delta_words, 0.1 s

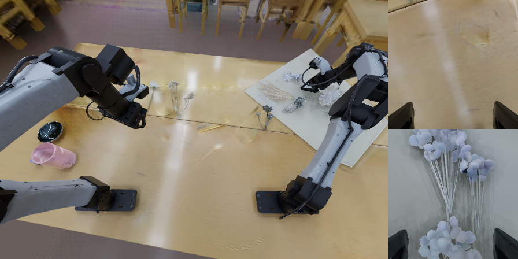R 551 582 550, -26 87 43, 80 -6 59, 72. L -202 441 264, 7 99 13, 91 0 -41, 69. Camera 617, -1 89 46, 100 1 0

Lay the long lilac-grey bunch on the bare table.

R left 4 down 18 near 2 tipnear 2 tipleft 1 open 1 L up 3 near 4 tipaway 1 cw 1 open 1
